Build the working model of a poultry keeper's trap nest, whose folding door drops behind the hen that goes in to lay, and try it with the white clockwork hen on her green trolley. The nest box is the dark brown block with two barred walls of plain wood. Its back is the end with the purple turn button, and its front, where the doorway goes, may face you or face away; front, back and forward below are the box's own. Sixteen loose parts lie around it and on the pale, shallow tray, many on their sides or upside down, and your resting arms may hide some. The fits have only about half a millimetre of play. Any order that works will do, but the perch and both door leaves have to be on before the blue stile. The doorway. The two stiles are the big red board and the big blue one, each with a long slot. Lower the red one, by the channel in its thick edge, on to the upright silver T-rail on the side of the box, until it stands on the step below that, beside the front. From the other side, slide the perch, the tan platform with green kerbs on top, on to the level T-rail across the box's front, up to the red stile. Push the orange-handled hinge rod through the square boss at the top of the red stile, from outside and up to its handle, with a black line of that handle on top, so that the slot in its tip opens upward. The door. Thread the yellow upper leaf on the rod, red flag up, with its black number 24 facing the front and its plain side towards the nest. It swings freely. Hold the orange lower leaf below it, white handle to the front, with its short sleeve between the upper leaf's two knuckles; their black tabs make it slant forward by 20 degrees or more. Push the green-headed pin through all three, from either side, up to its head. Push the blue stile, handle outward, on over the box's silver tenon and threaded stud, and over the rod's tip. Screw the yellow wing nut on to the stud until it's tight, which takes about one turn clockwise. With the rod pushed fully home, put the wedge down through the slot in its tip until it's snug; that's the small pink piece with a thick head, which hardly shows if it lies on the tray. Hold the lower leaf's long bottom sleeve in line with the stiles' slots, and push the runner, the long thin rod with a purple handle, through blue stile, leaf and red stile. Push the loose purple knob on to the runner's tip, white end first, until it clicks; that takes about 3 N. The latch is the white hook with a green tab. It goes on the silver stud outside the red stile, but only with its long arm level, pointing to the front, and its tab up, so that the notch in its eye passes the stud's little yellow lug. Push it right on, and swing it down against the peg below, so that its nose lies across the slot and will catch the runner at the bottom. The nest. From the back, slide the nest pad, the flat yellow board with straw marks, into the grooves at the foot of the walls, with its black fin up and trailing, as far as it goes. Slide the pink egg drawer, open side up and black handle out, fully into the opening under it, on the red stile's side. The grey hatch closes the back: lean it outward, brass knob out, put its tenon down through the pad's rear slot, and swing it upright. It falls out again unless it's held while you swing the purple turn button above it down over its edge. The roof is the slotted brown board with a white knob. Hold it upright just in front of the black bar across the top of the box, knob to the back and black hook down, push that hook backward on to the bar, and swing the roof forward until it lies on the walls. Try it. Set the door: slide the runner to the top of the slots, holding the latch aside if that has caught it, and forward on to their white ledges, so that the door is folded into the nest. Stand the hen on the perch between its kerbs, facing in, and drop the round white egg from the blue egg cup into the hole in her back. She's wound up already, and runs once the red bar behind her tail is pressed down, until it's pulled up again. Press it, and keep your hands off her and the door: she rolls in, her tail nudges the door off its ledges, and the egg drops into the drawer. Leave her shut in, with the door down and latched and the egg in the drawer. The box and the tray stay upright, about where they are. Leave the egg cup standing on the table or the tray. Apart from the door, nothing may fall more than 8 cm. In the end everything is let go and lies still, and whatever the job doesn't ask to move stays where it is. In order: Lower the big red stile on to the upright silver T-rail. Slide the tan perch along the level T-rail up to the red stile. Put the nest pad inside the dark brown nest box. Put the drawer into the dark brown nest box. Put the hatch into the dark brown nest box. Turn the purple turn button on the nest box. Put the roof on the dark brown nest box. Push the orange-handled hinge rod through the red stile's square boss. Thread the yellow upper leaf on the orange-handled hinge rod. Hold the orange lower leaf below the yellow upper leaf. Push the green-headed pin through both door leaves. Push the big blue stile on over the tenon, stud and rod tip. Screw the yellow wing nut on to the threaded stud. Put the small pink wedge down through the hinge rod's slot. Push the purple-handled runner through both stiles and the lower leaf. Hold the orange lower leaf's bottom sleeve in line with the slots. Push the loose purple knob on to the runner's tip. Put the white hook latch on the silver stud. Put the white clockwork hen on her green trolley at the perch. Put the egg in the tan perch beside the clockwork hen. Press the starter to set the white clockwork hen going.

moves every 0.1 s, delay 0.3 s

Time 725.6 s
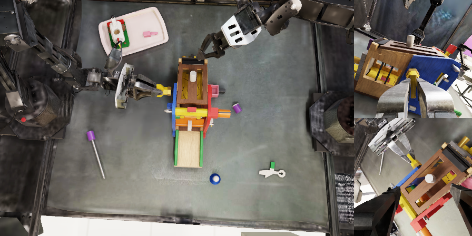C576 R516655329436577496562554557062 L489688317599504488509539591007

L498500501522499498494
L498500501522499498494
L498501502514499499494
L498501501506499500494
